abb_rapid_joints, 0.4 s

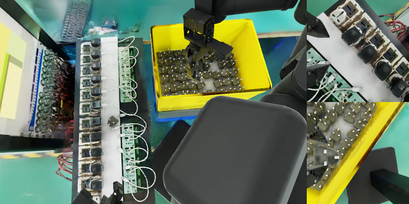R joints -83 -85 98 -114 -1 -53 85, 218 -315 165, -34 7 -94, 15 99 2, 43. L joints -71 111 -114 -159 107 21 57, 177 286 115, 32 2 -95, 4 -100 0, 56. Camera 164 40 817, 17 -20 -97, -76 -65 0
T_ROB_R: MoveAbsJ [-82.7,-84.5,98.4,-113.6,-0.8,-52.8,85.5], vmax, fine, tool0;
T_ROB_R: g_MoveTo 42.6;
T_ROB_L: MoveAbsJ [-70.9,111.0,-113.6,-159.5,106.8,21.3,56.7], vmax, fine, tool0;
T_ROB_L: g_MoveTo 55.6;

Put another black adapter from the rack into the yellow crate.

T_ROB_R: MoveAbsJ [-91.3,-79.0,107.9,-101.1,48.7,-89.3,45.4], vmax, fine, tool0;
T_ROB_R: g_MoveTo 15.0;
T_ROB_L: g_MoveTo 56.4;
